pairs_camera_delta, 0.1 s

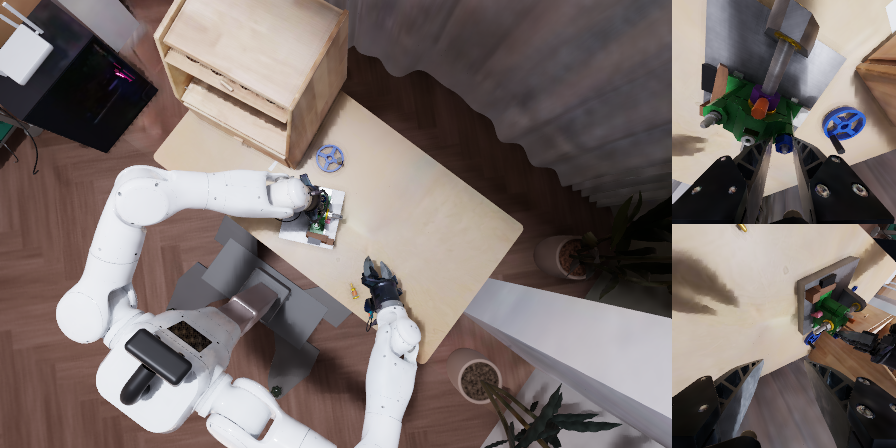R 123 115 1111, -13 -68 72, -79 -37 -50, 52. L -46 -79 1156, 33 -4 94, -24 -97 4, 22. Camera 1280, 0 -5 -100

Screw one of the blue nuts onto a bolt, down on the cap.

R: position x=+0 y=+0 z=+0 grip=-1 | L: position x=+0 y=-1 z=+0 rotation rx=+0.0 ry=+0.9 rz=+8.5 grip=-2
